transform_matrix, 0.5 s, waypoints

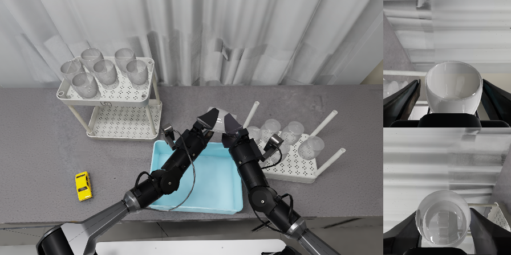R 355 -119 289, 95 31 0, 1 -3 -100, 63. L 372 -82 284, 79 -61 2, -2 2 100, 79. Camera 1 -8 852, 52 -1 -85, -2 -100 0
right matrix: 0.306 0.012 0.952 0.355 -0.952 -0.026 0.306 -0.119 0.029 -1.000 0.003 0.289; gripper: 0.063
left matrix: 0.609 -0.017 0.793 0.372 0.793 0.019 -0.609 -0.082 -0.005 1.000 0.025 0.284; gripper: 0.079

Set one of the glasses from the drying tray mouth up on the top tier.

right matrix: 0.307 0.010 0.952 0.356 -0.951 -0.030 0.307 -0.119 0.031 -1.000 0.000 0.288; gripper: 0.055
left matrix: 0.600 -0.035 0.799 0.374 0.800 0.041 -0.599 -0.075 -0.012 0.999 0.053 0.297; gripper: 0.062
